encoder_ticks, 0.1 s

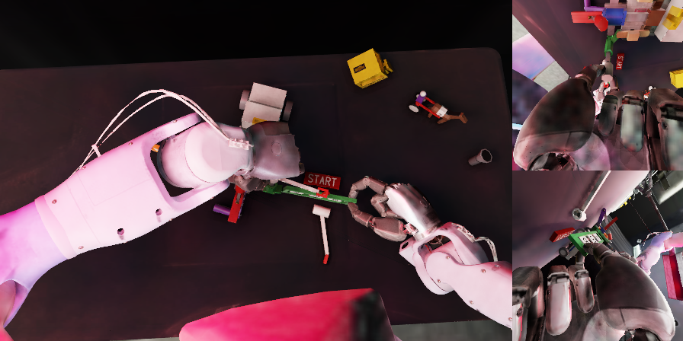R joints 22 -70 22 103 -73 -39 18, 340 -176 69, 26 81 -52, -96 30 -2, 6, tips -46 -81 194, -43 -94 193, -28 -75 101, -8 -76 93, 11 -84 84. L joints 94 -34 -8 98 -120 18 23, 385 -24 185, 1 -1 -100, 40 -91 1, 17, tips -45 82 193, -44 108 192, -28 79 97, -7 80 91, 12 87 82. Camera 240 24 946, 20 -2 -98, -11 -99 0
2300,1250,2301,3215,1213,1605,2249,6,-46,-81,194,-43,-94,193,-28,-75,101,-8,-76,93,11,-84,84,3117,1663,1954,3168,682,2256,2306,17,-45,82,193,-44,108,192,-28,79,97,-7,80,91,12,87,82

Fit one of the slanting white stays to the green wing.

2309,1210,2292,3292,1157,1588,2132,0,-46,-81,194,-43,-94,193,-28,-75,101,-8,-76,93,11,-84,84,3117,1663,1954,3168,682,2256,2306,0,-45,82,193,-44,108,192,-28,79,96,-7,80,91,12,87,82
